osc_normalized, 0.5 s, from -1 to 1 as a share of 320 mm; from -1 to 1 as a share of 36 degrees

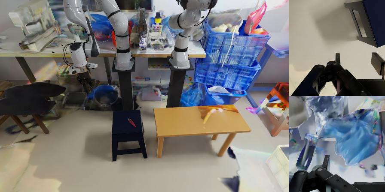R 343 -303 384, 47 0 -88, -1 100 0, 88. L -338 511 -32, 1 -1 -100, -34 -94 1, 58. Camera -1305 118 750, 74 -3 -67, -4 -100 0

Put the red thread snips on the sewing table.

[0.000, 0.000, 0.000, 0.000, 0.000, 0.000, -1.00, -0.152, -0.365, -0.243, 0.004, -0.001, 0.630, -0.15]
